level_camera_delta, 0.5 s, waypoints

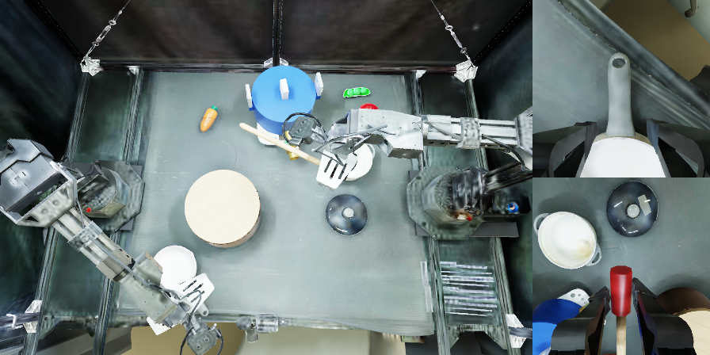R 157 717 231, 2 100 -1, -47 0 -88, 22. L -192 863 -42, 0 100 0, -78 1 -63, 42. Camera 924, 0 96 29, 100 0 0

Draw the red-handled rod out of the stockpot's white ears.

R462559481501512500478 L500500500500500500501
